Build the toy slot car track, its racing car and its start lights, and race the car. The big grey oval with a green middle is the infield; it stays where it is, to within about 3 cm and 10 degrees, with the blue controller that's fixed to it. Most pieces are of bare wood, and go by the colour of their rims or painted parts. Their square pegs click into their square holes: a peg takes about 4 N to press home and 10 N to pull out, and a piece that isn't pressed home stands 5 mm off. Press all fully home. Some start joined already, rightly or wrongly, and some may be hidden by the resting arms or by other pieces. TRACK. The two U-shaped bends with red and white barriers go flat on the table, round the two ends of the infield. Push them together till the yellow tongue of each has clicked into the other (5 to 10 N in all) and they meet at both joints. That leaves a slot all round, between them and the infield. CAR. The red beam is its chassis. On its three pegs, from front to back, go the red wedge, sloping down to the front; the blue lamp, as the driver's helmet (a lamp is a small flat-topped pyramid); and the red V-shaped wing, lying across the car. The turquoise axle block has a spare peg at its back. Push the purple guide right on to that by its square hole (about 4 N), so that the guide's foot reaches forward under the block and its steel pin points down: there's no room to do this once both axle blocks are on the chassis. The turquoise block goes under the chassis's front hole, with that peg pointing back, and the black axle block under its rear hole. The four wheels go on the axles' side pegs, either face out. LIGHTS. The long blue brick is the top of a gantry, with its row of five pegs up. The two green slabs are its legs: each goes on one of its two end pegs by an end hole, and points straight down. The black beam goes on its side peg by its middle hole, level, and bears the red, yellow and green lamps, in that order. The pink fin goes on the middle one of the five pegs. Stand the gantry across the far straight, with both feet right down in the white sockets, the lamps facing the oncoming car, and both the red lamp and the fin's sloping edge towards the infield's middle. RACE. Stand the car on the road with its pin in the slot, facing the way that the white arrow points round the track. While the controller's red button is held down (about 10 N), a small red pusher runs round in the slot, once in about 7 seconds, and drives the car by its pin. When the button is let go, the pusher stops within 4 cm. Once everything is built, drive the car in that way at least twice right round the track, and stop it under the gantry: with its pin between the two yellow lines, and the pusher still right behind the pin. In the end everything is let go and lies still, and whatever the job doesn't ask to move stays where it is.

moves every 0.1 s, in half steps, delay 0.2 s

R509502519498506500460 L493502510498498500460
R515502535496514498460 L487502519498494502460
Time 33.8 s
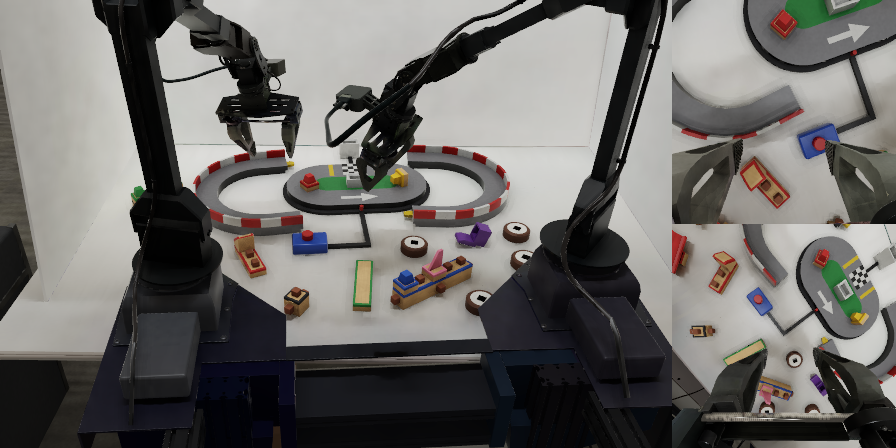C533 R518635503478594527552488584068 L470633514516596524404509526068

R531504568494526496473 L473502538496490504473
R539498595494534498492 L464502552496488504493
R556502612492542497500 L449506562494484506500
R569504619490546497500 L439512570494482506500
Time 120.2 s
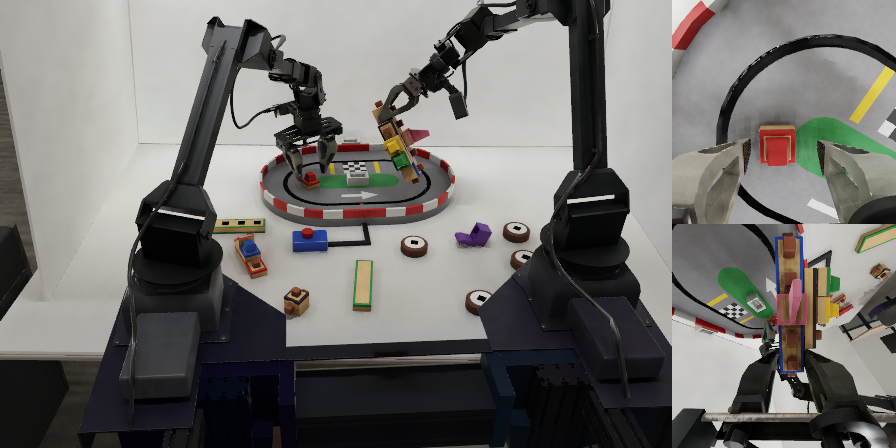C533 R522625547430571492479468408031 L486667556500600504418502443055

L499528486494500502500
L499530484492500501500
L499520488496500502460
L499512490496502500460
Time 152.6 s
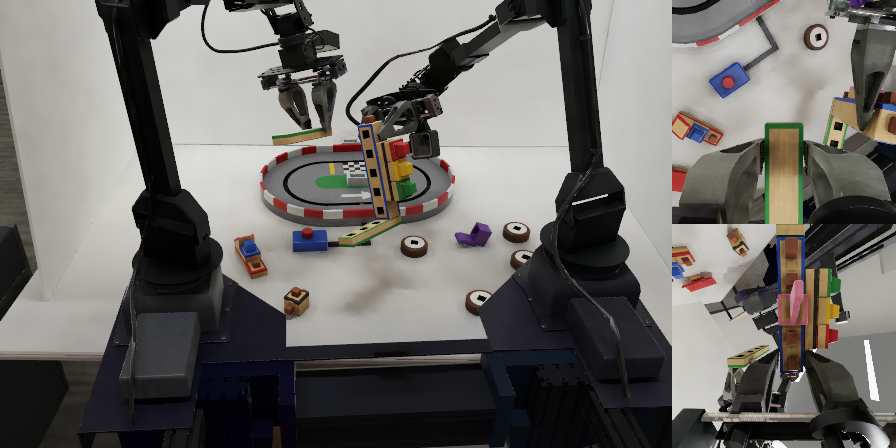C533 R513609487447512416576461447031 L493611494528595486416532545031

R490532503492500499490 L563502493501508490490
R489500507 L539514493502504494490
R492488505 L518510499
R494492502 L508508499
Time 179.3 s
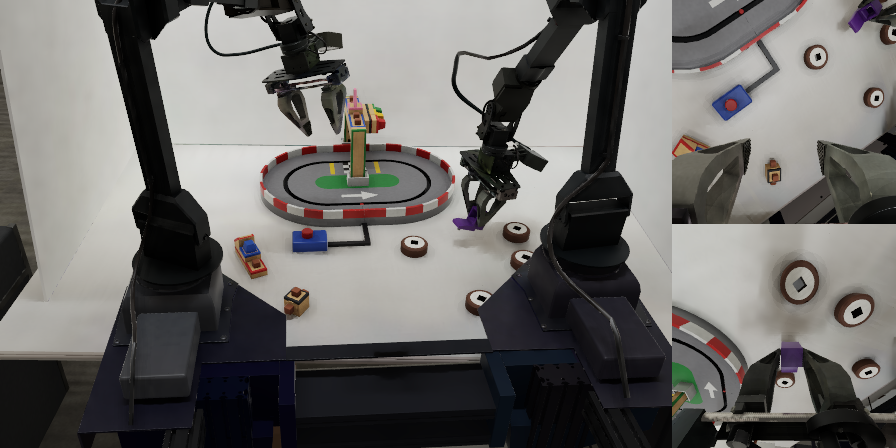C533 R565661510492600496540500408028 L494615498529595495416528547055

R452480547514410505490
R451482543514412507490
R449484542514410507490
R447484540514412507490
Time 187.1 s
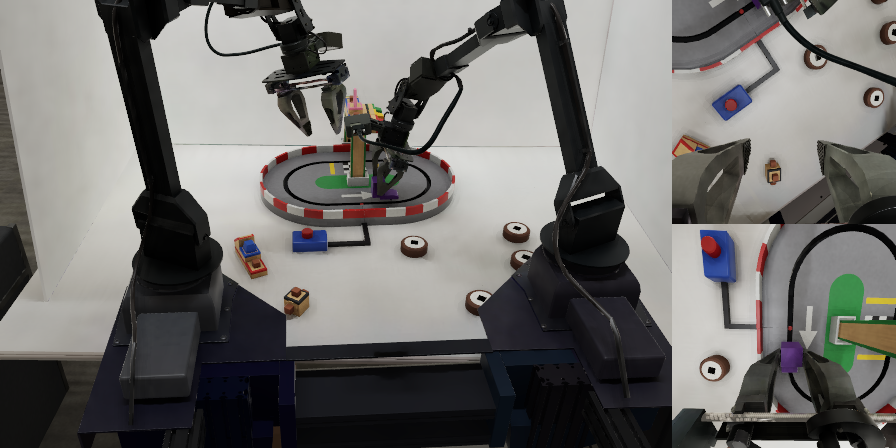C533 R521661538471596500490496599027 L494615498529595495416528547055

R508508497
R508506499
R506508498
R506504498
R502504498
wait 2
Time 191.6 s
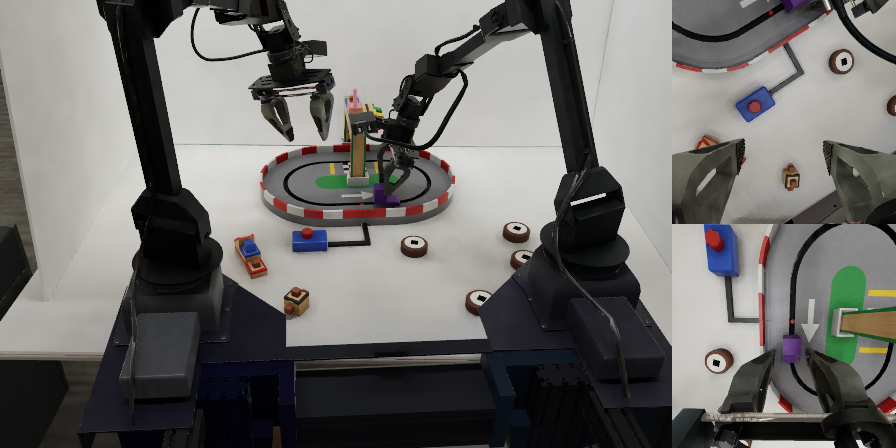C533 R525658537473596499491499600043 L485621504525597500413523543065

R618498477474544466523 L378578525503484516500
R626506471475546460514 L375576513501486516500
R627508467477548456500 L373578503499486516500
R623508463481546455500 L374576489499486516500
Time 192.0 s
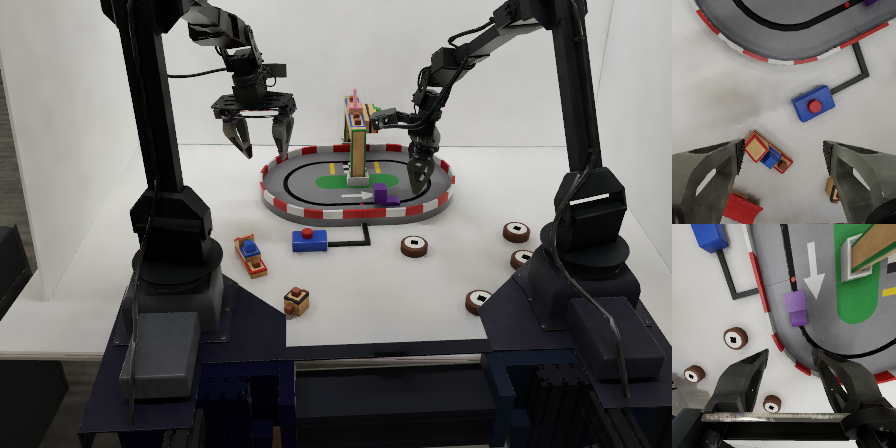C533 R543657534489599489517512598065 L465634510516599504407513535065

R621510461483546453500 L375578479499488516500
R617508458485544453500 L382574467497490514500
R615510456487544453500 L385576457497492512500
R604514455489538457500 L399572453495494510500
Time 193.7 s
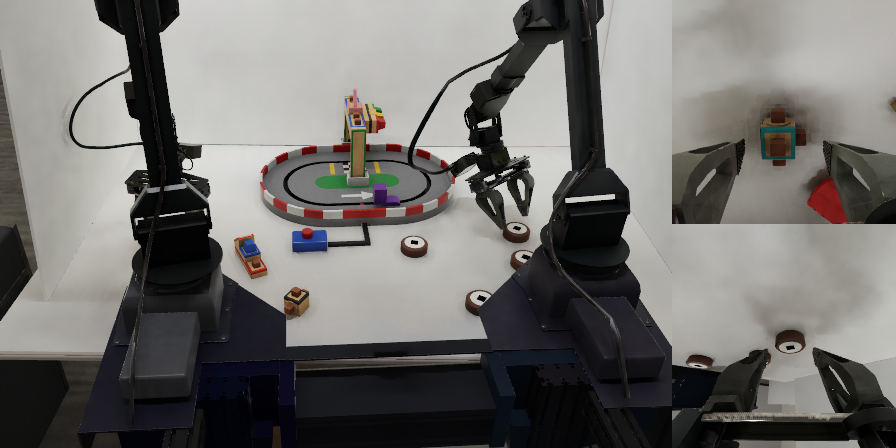C533 R587666516533588465575499566066 L423667498498600504403498523065

hold
hold
hold
hold
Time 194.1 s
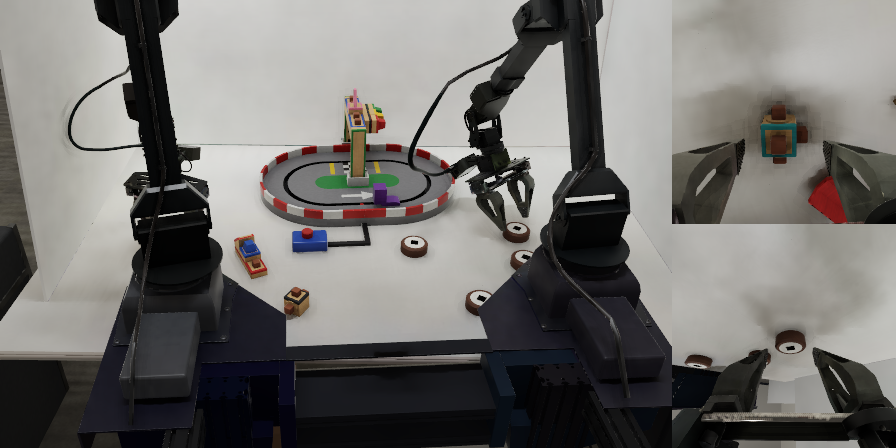C533 R588666515533587464575499566066 L422667498498600503403498523065

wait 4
R506516494500498500500 L500514500
R511530487 L500528500
R515534485 L500534498
R513532485 L500532498
R509520491 L500520500
R502508498 L500508498
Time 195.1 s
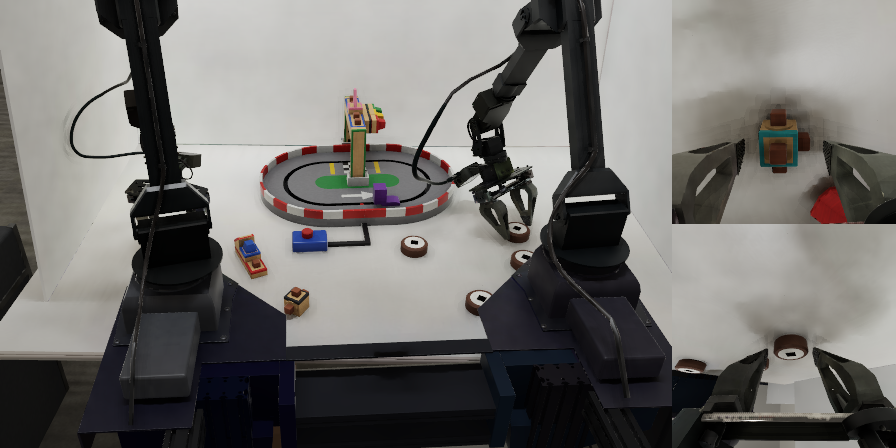C533 R589671513533587465574499567066 L422672498498600503403498523065

hold
hold
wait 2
R498500500500500500460 L500500500500500500460
R498500500498498500460 L500500500500500500460
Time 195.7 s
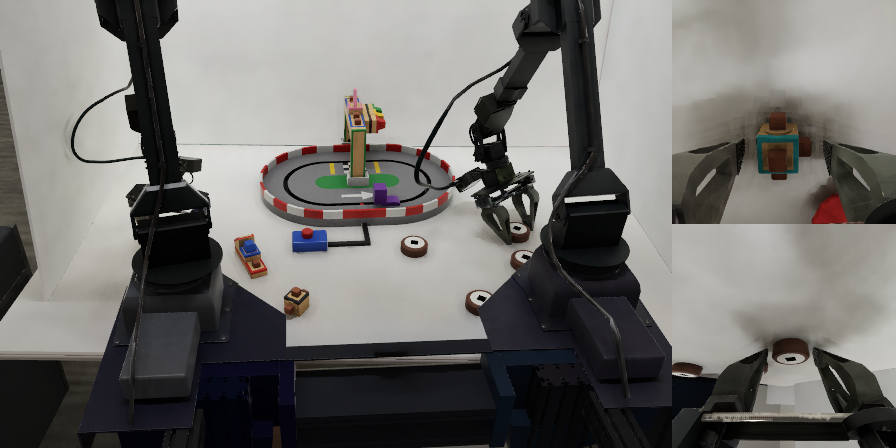C533 R590673513533587465574499567066 L422673497498600503403498523065

R500500500498498500460 L500500500500500500460
R500500500500498500460 L502500500500500500460
R498500502500500500460 L500500500500500500460
R500500502500500500460 L500500500500500500460
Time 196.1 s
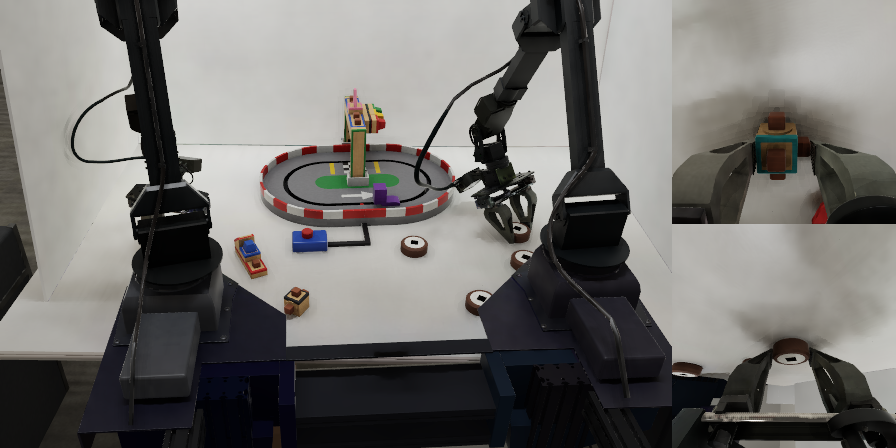C533 R590673513533587464574499567050 L422673497498600503403498523042

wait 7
R500482500 L500480500
R500462500 L500460500
R480438505506500504490 L520446522498482496490
R459422507513500509490 L541444543495466492490
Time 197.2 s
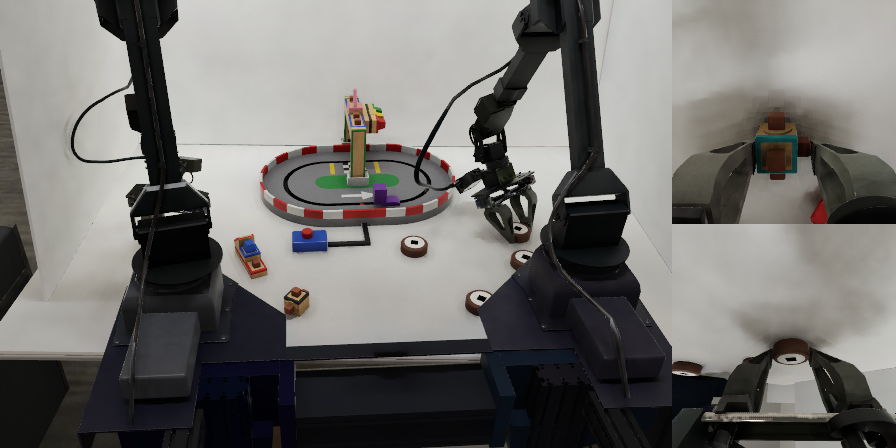C533 R591672512534587463574499567050 L422672497499600502403498523042

R421418504523502520490 L579452570489446485490
R392416502530504526490 L608462584483436481490
R376418497534504533490 L631470580477436480490
R370422491533506537490 L641474568473438480490
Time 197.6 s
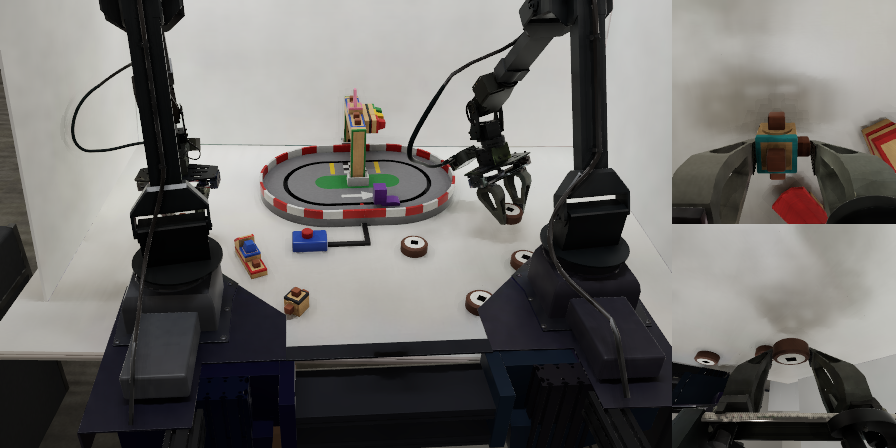C533 R582661513528591470575499566050 L431664503505600496400505496042

R371424481531508538490 L646470555471444482490
R372424475529508540490 L649468543469450482490
R374422465527506542490 L652460529467456484490
R377422459525506544490 L653456517463460485490
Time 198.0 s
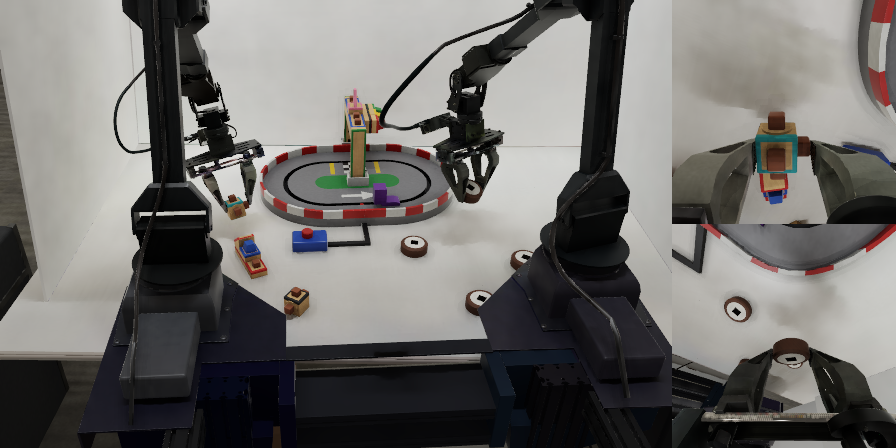C533 R561648512507599488578502563050 L455660513520597483411511456042

R379422451521506544490 L652448503463464489490
R384424447519506545490 L651444493463470491490
R396432446515506543490 L634444482464478493490
R407440451511506539490 L622444477468482494490
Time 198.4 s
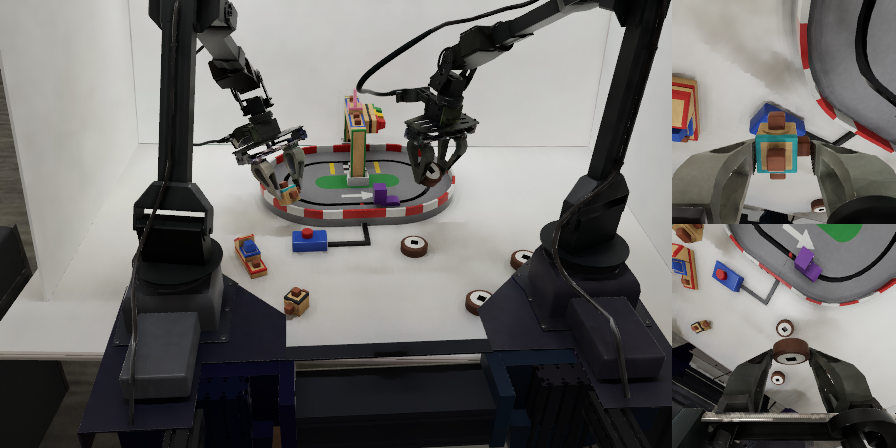C533 R539635505482598502578513562050 L481653515533589468427503432042

R420460464508504531490 L596446477476488496490
R431478477506504525490 L578450476484494497490
R450496494503504516490 L555458482492498497490
R466508505501502508490 L541462485
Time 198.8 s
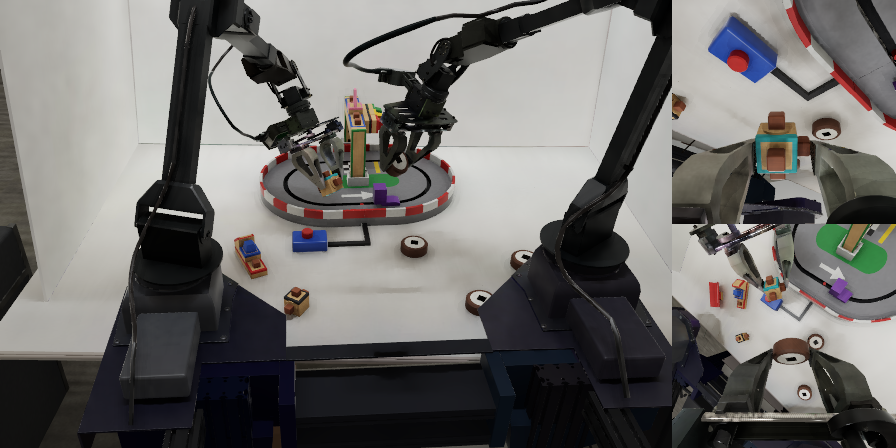C533 R524627497462592509575525561050 L500645511539581456435491425042

R481510507 L527468494
R488502505 L518472501
R490496505 L512476503
R490494505 L512478503
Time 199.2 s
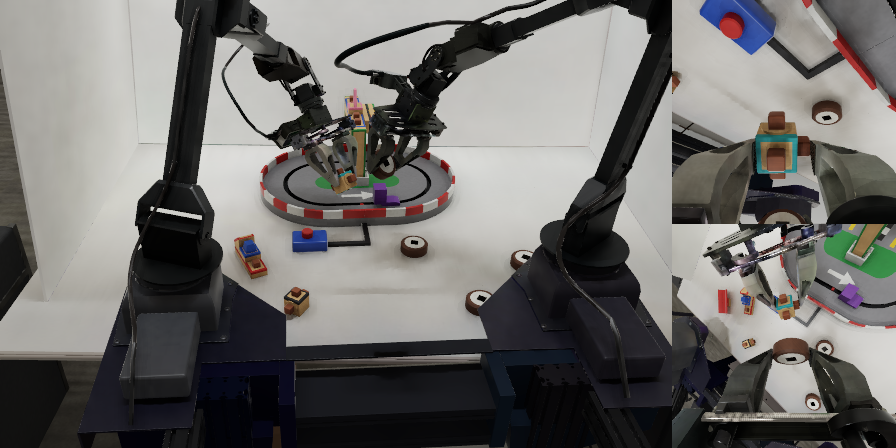C533 R519628497459591509575528560050 L505643508539579453436488425042

R490492505 L510478503
R490494505 L510478505
R490494503 L510482503
R494496502 L506488502
L502494500
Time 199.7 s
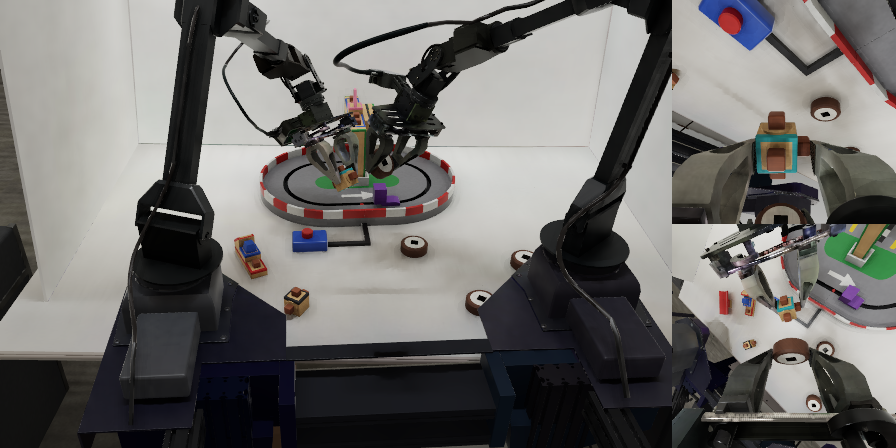C533 R518628497458590510575528560050 L506641508540579454435489425042

hold
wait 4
R489512509
R476524520500498502490
R468530528
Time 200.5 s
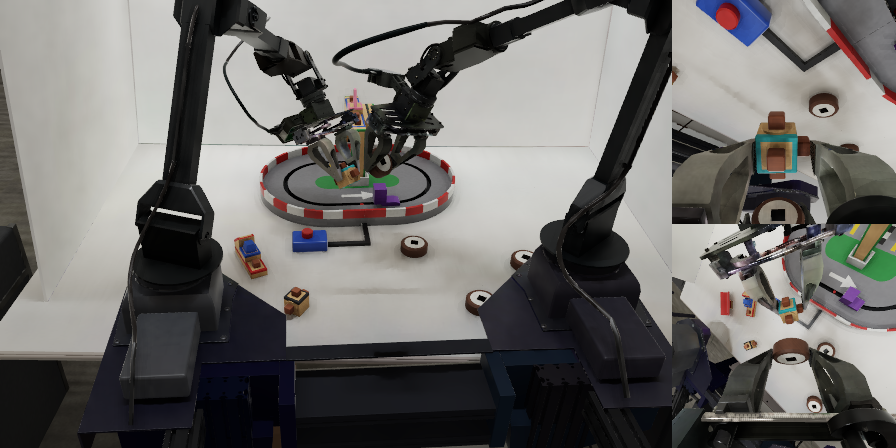C533 R517628498458590510575528560050 L506640508540580455435490425042

R466530528498498504490
R472522522
R481514513
R491506507
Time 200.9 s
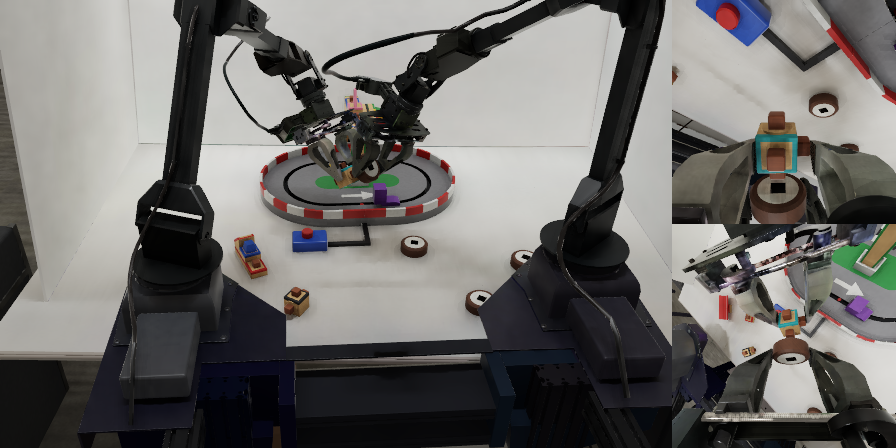C533 R512633502456589508573530562050 L506640508540580455435490425042

R496502502
hold
hold
hold
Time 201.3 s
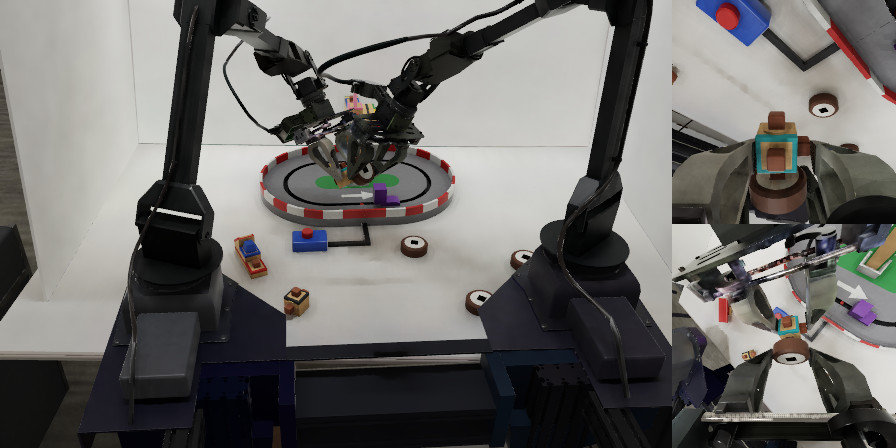C533 R511634503456589508573530561050 L506640508540580455435490425042

hold
R502496500
R504496500500504502490
R504494500
R506496500
R506496500
R504496500
R506498500
R504496500
R504498500
R506498498
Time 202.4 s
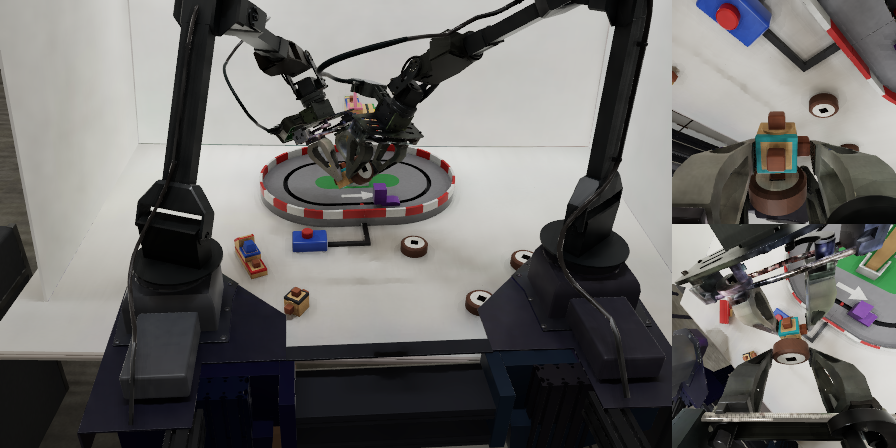C533 R510634503455589509573531561050 L506640508540580455435490425042

R504502498
R502502500
hold
hold
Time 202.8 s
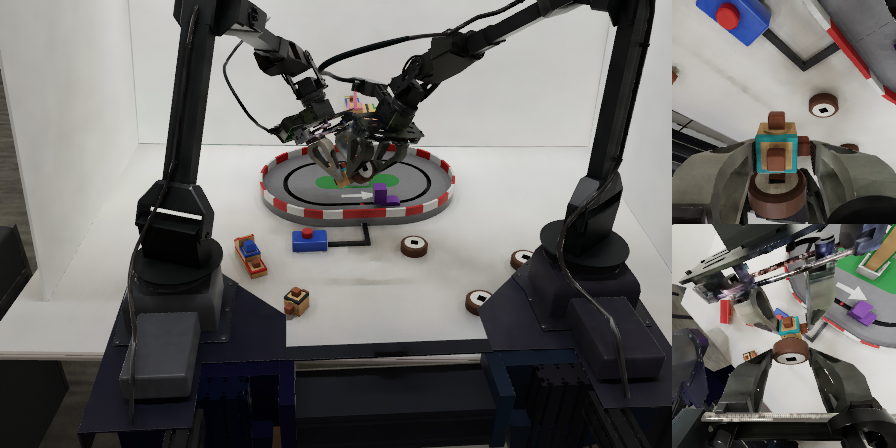C533 R510634503455589509573531561050 L506640508540580455435490425042

R502504502
R502504502
R502506502
R502508502
R500510502
R500512502
R502510504
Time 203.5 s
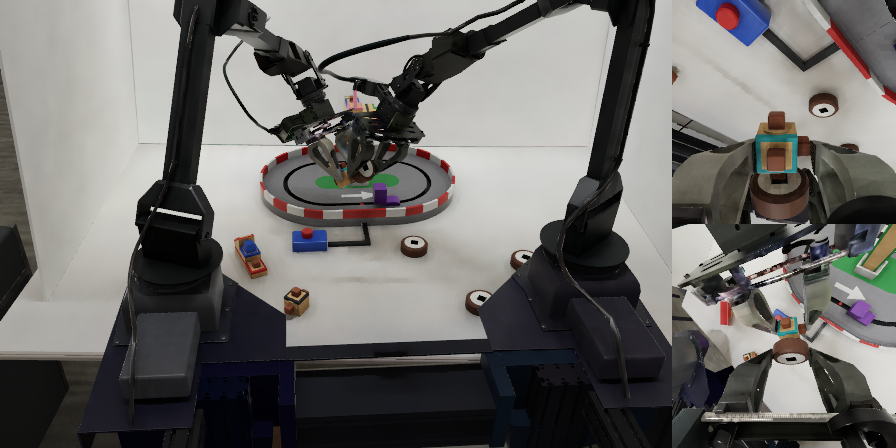C533 R511633504455589510574531560050 L506640508540580455435490425042

R504506506
R504506506
R502506504
R496506494
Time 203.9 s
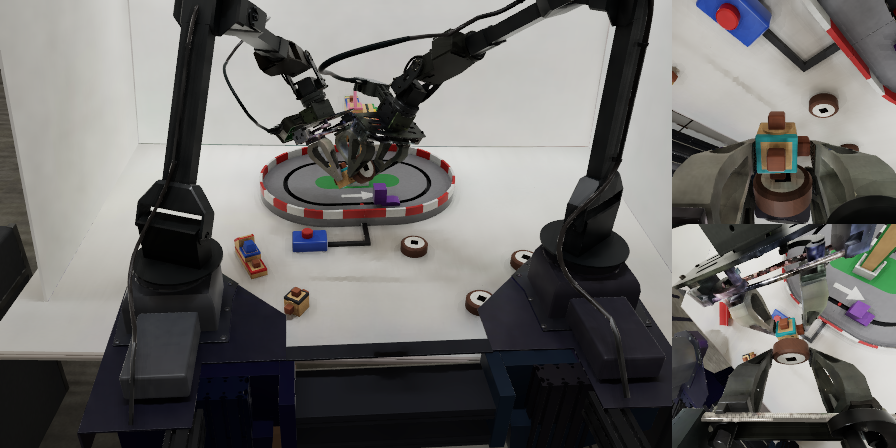C533 R511634504455589510574531560050 L506640508540580455435490425042

R491508487
R491508485
R493508487
R493506489
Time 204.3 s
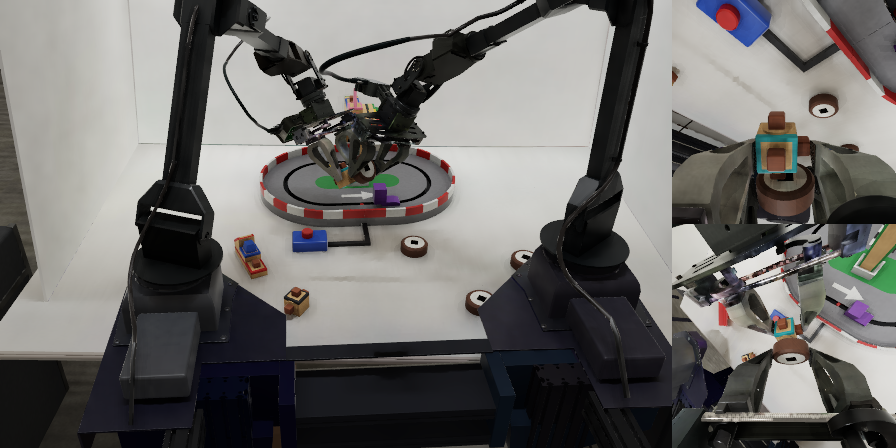C533 R511634504455589510574531559050 L506640508540580455435490425042

R494506496
R496504502
R496506502
R496506500
R496506502
R496504502
R496504502
R496504502
R496504500 L504500498
R498504500
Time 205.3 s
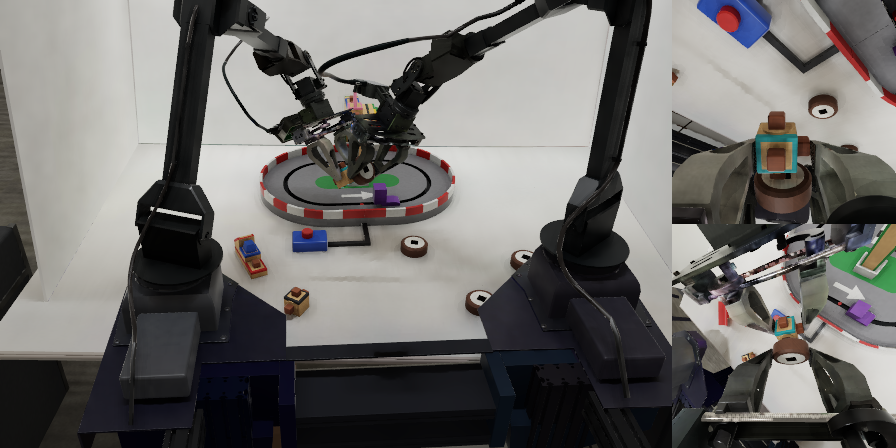C533 R511635504455589510574531560050 L506640508540580455436490424042

R506496496
R515488491 L504500498
R528472478 L504500498
R539456465500500502490
R530466474 L494502504
R513486487 L490502505
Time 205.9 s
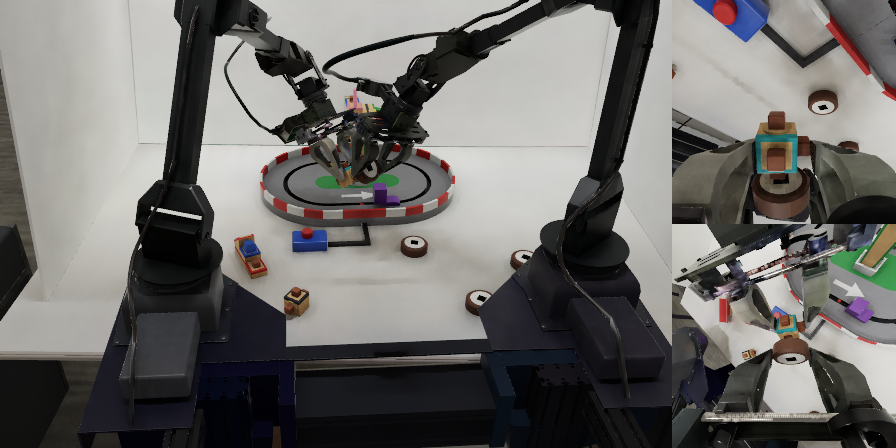C533 R514631501455589509573531561050 L508639508541579454435490425042

R502500496 L492504503
R500504498 L494504504
L496502504
R502504498 L496500504
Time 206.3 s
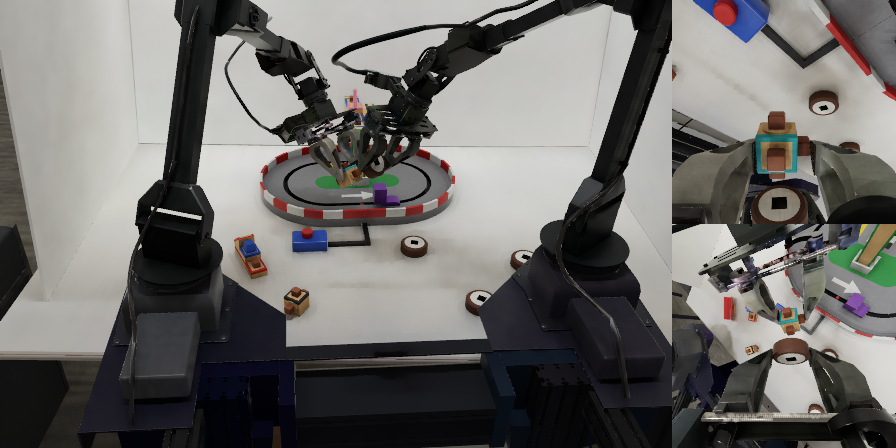C533 R515629500454588509573532560050 L507640508540579454435490425042

R502506498 L496502502
R502504498
hold
R500504498
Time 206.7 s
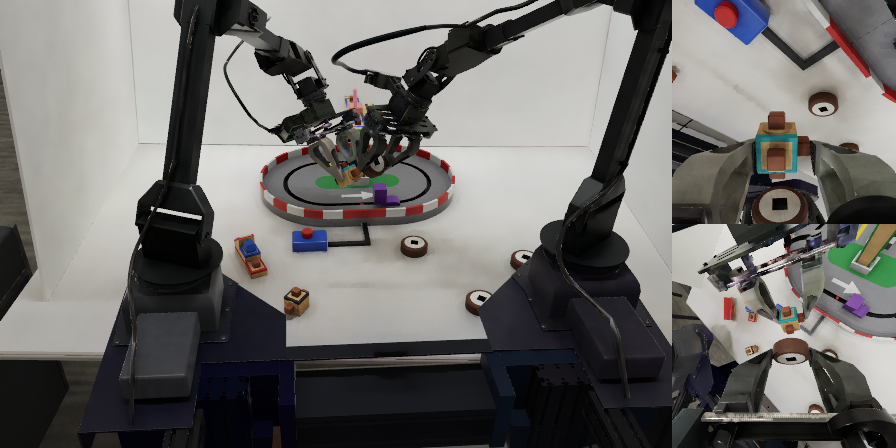C533 R515629500454588510573532560050 L507640508540579455435490425042

hold
hold
hold
hold
